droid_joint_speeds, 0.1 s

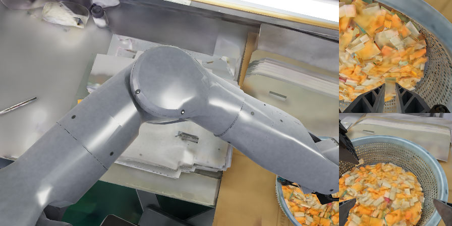R joints 5 49 -33 -119 51 6 34, 251 -401 155, 75 31 -58, 37 -93 -1, 82. L joints 3 -108 21 -72 42 -34 -42, 342 -277 100, 20 -32 -93, 78 63 -5, 10. Camera 101 7 824, 32 14 -94, 40 -92 0

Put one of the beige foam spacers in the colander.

[0.00, 0.00, 0.00, 0.00, 0.00, 0.00, 0.00, 0.01, 0.09, 0.00, 0.04, -0.05, 0.22, 0.24, 0.04, 1.00]
